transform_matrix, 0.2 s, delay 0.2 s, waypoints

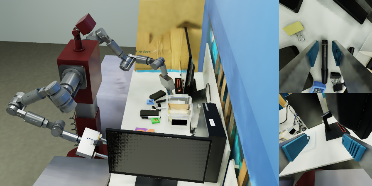R 227 -385 163, 93 0 -36, -12 -94 -32, 74. L 548 343 42, 28 -4 -96, 47 -86 17, 29. Camera 503 -1498 1314, -9 82 -56, 99 10 0
right matrix: 0.344 -0.121 0.931 0.227 -0.338 -0.941 0.003 -0.385 0.876 -0.316 -0.364 0.163; gripper: 0.074
left matrix: 0.835 0.471 0.283 0.548 0.501 -0.865 -0.038 0.343 0.227 0.174 -0.958 0.042; gripper: 0.029

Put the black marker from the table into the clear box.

right matrix: 0.344 -0.122 0.931 0.227 -0.339 -0.941 0.002 -0.385 0.876 -0.316 -0.364 0.163
left matrix: 0.834 0.472 0.285 0.549 0.502 -0.864 -0.035 0.343 0.230 0.172 -0.958 0.031; gripper: 0.028
